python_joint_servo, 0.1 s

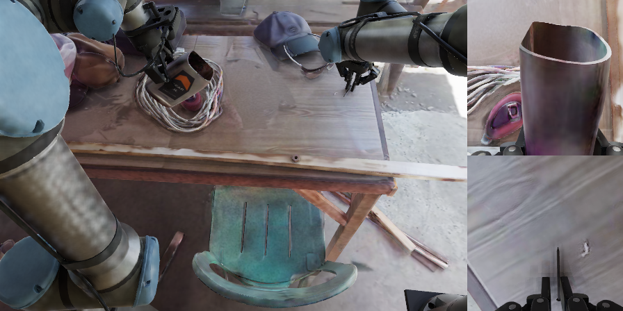R joints -66 -128 -88 -55 89 -129, 679 -243 19, 0 0 -100, 47 88 0, 13. L joints -81 -97 -108 -66 75 98, 521 262 174, 0 -28 -96, -100 -1 0, 57. Camera -111 -5 764, 56 11 -82, 11 -99 -6
right.servo_j([-1.160, -2.232, -1.528, -0.953, 1.546, -2.247])
right.gripper.move(0.013)
left.servo_j([-1.419, -1.687, -1.890, -1.159, 1.317, 1.710])
left.gripper.move(0.057)

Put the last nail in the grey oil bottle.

right.servo_j([-1.155, -2.237, -1.524, -0.955, 1.539, -2.241])
left.gripper.move(0.016)
